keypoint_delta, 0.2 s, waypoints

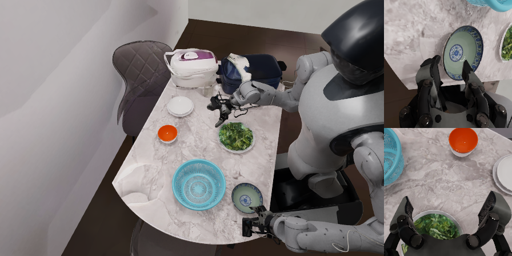R 101 970 760, -77 60 -23, -29 -1 96, 121. L 269 1057 284, -41 77 50, -1 -55 84, 35. Camera 1158, 0 81 58, 100 0 0

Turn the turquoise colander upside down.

L500499502500497504500502497
